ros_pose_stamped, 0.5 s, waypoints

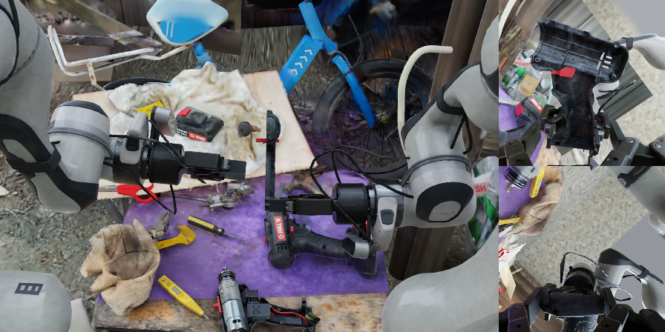R 360 -48 200, -9 100 1, -74 -8 67, 70. L 397 3 243, 1 -100 -8, -61 -7 79, 80. Camera -317 -59 913, 74 6 -68, 7 -100 0
right_pose: {position: {x: 0.3597, y: -0.0479, z: 0.1997}, orientation: {x: -0.314, y: 0.628, z: 0.664, w: 0.257}}
right_gripper: {position: 0.0702}
left_pose: {position: {x: 0.3971, y: 0.0032, z: 0.2426}, orientation: {x: 0.696, y: -0.233, z: 0.220, w: 0.643}}
left_gripper: {position: 0.0799}

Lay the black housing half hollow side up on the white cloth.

right_pose: {position: {x: 0.3578, y: -0.0461, z: 0.2000}, orientation: {x: -0.317, y: 0.630, z: 0.662, w: 0.254}}
right_gripper: {position: 0.0304}
left_pose: {position: {x: 0.3948, y: 0.0019, z: 0.2458}, orientation: {x: 0.696, y: -0.237, z: 0.222, w: 0.641}}
left_gripper: {position: 0.0797}
